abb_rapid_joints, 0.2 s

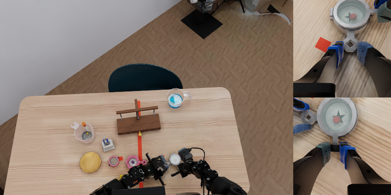R joints 17 57 -60 77 63 7 -18, 209 -188 26, 22 32 -92, 40 -89 -22, 15. L joints -23 -1 66 43 -13 -11 -4, 227 -116 13, 34 -71 -62, -90 -43 0, 22. Camera -29 -26 1299, 44 -2 -90, -6 -100 -1
T_ROB_R: MoveAbsJ [17.5,57.4,-60.1,77.4,63.1,6.6,-17.8], vmax, fine, tool0;
T_ROB_R: g_MoveTo 15.0;
T_ROB_L: MoveAbsJ [-22.6,-0.6,66.2,43.3,-12.5,-11.3,-3.5], vmax, fine, tool0;
T_ROB_L: g_MoveTo 22.1;

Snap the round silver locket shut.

T_ROB_R: MoveAbsJ [17.8,55.9,-60.4,75.4,62.6,7.6,-17.1], vmax, fine, tool0;
T_ROB_R: g_MoveTo 0.0;
T_ROB_L: MoveAbsJ [-23.3,-0.8,67.4,42.7,-13.7,-11.3,-4.4], vmax, fine, tool0;
T_ROB_L: g_MoveTo 0.0;
